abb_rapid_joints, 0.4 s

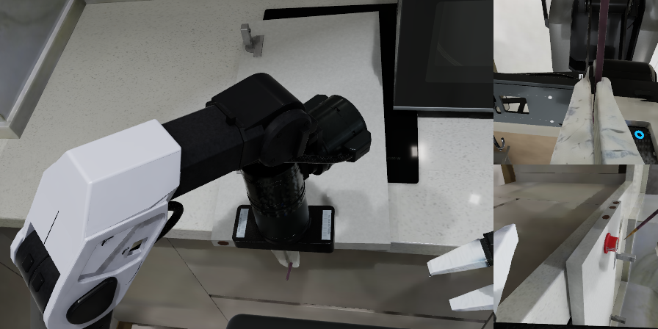R joints 17 125 -40 -8 69 -156, 233 -88 57, -20 92 -35, 9 37 93, 100. L joints -44 120 -100 73 -8 -46, 224 99 137, -9 -1 -100, 2 -100 0, 4. Camera -13 12 696, 54 24 -81, 14 -97 -19
T_ROB_R: MoveAbsJ [17.2,125.0,-39.8,-8.0,69.2,-156.2], vmax, fine, tool0;
T_ROB_R: g_MoveTo 100.4;
T_ROB_L: MoveAbsJ [-44.3,119.6,-99.9,72.9,-7.5,-45.6], vmax, fine, tool0;
T_ROB_L: g_MoveTo 4.4;

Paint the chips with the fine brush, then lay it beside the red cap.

T_ROB_R: g_MoveTo 100.9;
T_ROB_L: MoveAbsJ [-40.4,124.3,-109.0,79.8,-9.2,-42.3], vmax, fine, tool0;
T_ROB_L: g_MoveTo 0.0;
